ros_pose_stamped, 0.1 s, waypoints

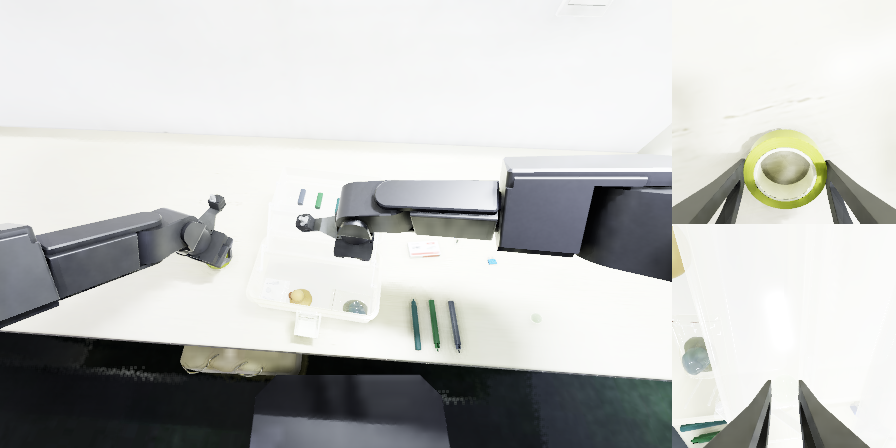R 491 -4 100, 11 -1 -99, 98 -16 11, 20. L 516 309 23, 17 -6 -98, -32 -95 0, 60. Base. Camera 219 25 645, 52 1 -86, 0 -100 -1
right_pose: {position: {x: 0.4911, y: -0.0043, z: 0.0999}, orientation: {x: 0.761, y: 0.647, z: 0.037, w: 0.040}}
right_gripper: {position: 0.0200}
left_pose: {position: {x: 0.5162, y: 0.3089, z: 0.0235}, orientation: {x: 0.983, y: -0.163, z: 0.087, w: 0.016}}
left_gripper: {position: 0.0602}
base: {forward: 0.0000, left: 0.0000, turn_left: 0.000}

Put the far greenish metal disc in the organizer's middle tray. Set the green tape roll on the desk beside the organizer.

right_pose: {position: {x: 0.4910, y: -0.0043, z: 0.0999}, orientation: {x: 0.759, y: 0.650, z: 0.037, w: 0.033}}
right_gripper: {position: 0.0075}
left_pose: {position: {x: 0.5158, y: 0.3083, z: 0.0239}, orientation: {x: 0.982, y: -0.164, z: 0.089, w: 0.017}}
left_gripper: {position: 0.0479}
base: {forward: 0.0000, left: 0.0000, turn_left: 0.001}
